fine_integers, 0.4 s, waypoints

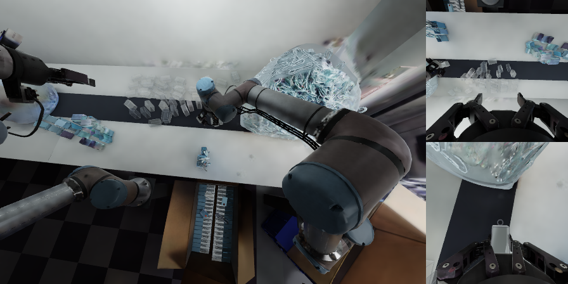R 457 64 718, 3 -12 -99, -98 -18 -1, 42. L 379 534 1087, 48 -1 -88, -1 100 -2, 88. Camera 82 12 1432, 31 8 -95, 10 -99 -5
45733,6417,71811,23542,-19576,1534,4187,37920,53353,108677,-188,26422,-176,8758

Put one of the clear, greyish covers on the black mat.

47200,7176,70441,23264,-19596,1695,168,37921,53353,108678,-189,26422,-176,8760
